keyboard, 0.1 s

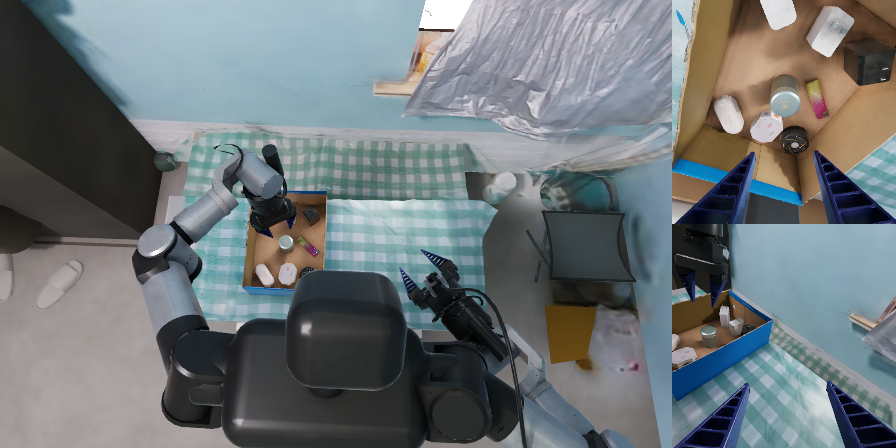R 194 1047 238, -54 33 78, 76 -20 62, 69. L -157 1175 357, 8 98 -16, 89 0 46, 54. Camera 1341, 0 95 31, 100 0 0

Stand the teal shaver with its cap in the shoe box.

R> d1 w1 L> r3 w1 x1
